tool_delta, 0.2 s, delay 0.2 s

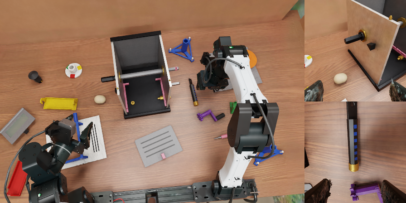R 206 837 360, -19 98 -2, 97 20 12, 49. L -240 705 183, 34 31 89, 94 -1 -35, 69. Camera 947, -1 94 34, 100 1 0

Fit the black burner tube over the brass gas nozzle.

R508499514499496497499 L528509484496508507501
